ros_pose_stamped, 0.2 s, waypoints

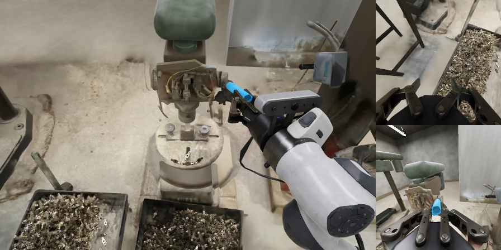R 405 -315 805, 97 -12 -19, -14 -98 -13, 22. L 342 535 372, 45 -1 -89, 3 -100 2, 88. Camera 15 -9 1259, 60 -26 -76, -40 -92 0
right_pose: {position: {x: 0.4052, y: -0.3153, z: 0.8047}, orientation: {x: -0.766, y: 0.097, z: -0.636, w: 0.004}}
right_gripper: {position: 0.0220}
left_pose: {position: {x: 0.3422, y: 0.5345, z: 0.3723}, orientation: {x: 0.973, y: 0.017, z: 0.232, w: 0.007}}
left_gripper: {position: 0.0878}

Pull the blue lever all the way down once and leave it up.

right_pose: {position: {x: 0.4141, y: -0.3219, z: 0.8308}, orientation: {x: -0.760, y: 0.102, z: -0.642, w: 0.013}}
right_gripper: {position: 0.0000}
